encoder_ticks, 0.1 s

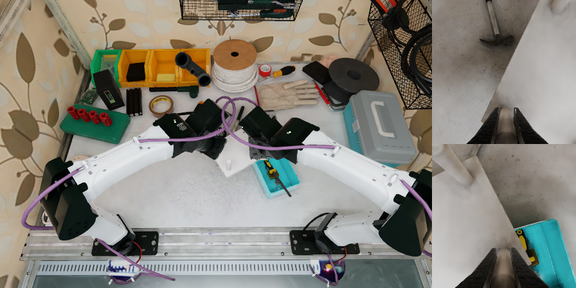R joints 47 79 66 -56 21 38, 255 -123 160, 49 1 -87, 7 -100 2, 12. L joints -50 90 75 -46 -7 -13, 265 21 164, 41 -28 -87, -57 -82 -1, 12. Camera -114 -4 840, 49 3 -87, 0 -100 -4
2578,2951,2802,1416,2282,2483,12,1478,3068,2900,1520,1969,1900,12

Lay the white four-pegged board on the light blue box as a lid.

2503,2775,2688,1334,2276,2493,0,1397,3182,3038,1489,1970,1906,0
